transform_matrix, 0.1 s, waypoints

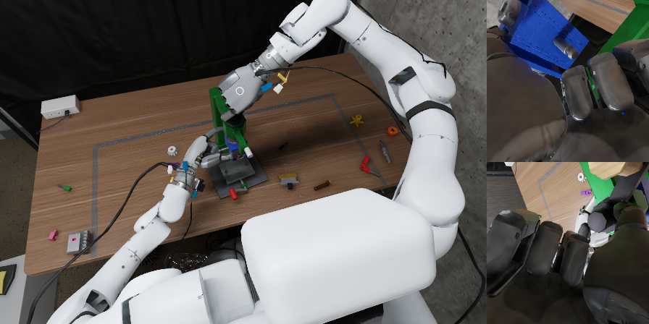R 487 -11 356, 56 10 -82, 19 -98 1, 38, tips -65 -138 233, -61 -187 234, -30 -144 134, -9 -147 131, 10 -154 122. L 481 3 203, 5 -94 -32, 100 6 -1, 74, tips -70 127 225, -73 220 225, -30 153 127, -9 155 124, 10 161 115. Camera -82 119 993, 52 -14 -84, -27 -96 0
right matrix: 0.804 0.188 0.565 0.487 0.157 -0.982 0.102 -0.011 0.574 0.007 -0.819 0.356; gripper: 0.038; thumb: -0.065 -0.138 0.233; index: -0.061 -0.187 0.234; middle: -0.030 -0.144 0.134; ring: -0.009 -0.147 0.131; little: 0.010 -0.154 0.122
left matrix: -0.032 0.998 0.053 0.481 0.323 0.061 -0.944 0.003 -0.946 -0.013 -0.325 0.203; gripper: 0.074; thumb: -0.070 0.127 0.225; index: -0.073 0.220 0.225; middle: -0.030 0.153 0.127; ring: -0.009 0.155 0.124; little: 0.010 0.161 0.115

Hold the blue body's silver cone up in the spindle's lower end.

right matrix: 0.805 0.188 0.562 0.487 0.158 -0.982 0.103 -0.011 0.571 0.006 -0.821 0.356; gripper: 0.040; thumb: -0.065 -0.139 0.233
left matrix: -0.021 0.998 0.056 0.482 0.317 0.059 -0.946 0.003 -0.948 -0.003 -0.318 0.213; gripper: 0.033; thumb: -0.070 0.126 0.225
